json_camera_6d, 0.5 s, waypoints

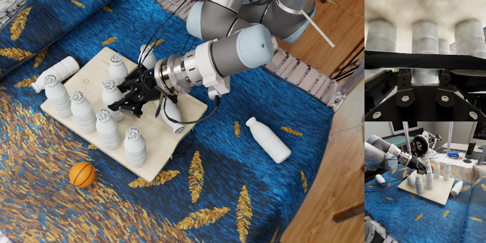R -170 -57 788, -84 23 50, -7 86 -50, 43. Camera 765, 6 -50 -87
{"arm": {"position": [-0.170, -0.057, 0.788], "rotation": [0.546, 0.449, 0.707, -0.066, 0.865, -0.498], "gripper": 0.043}}

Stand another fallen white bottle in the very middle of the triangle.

{"arm": {"position": [-0.170, -0.057, 0.788], "rotation": [0.547, 0.447, 0.707, -0.064, 0.865, -0.497], "gripper": 0.061}}
